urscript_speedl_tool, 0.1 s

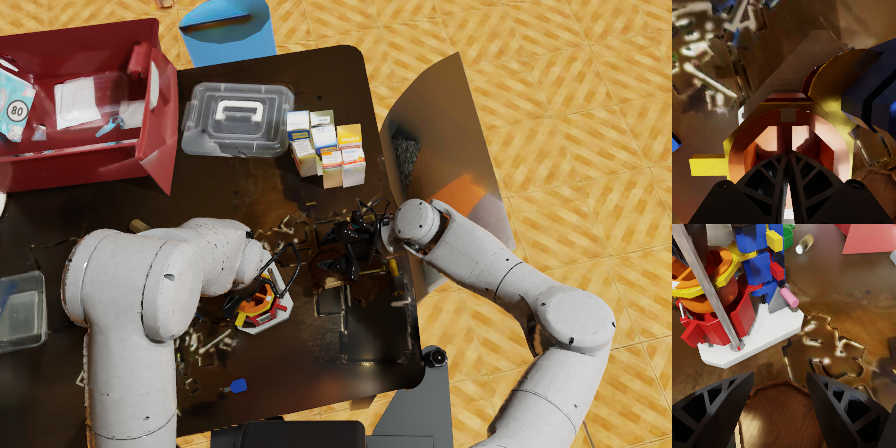R -36 1089 378, -76 65 3, 7 4 100, 43. L -191 1070 291, -2 100 3, 33 -2 94, 5. Camera 1194, -1 92 38, 100 1 0

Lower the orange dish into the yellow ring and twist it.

speedl(in_tool([0.000, 0.000, 0.000, 0.00, 0.00, 0.00]), a=5) # right
rq_move(134) # right
speedl(in_tool([0.000, 0.000, 0.000, 0.00, 0.00, 0.00]), a=5) # left
rq_move(203) # left
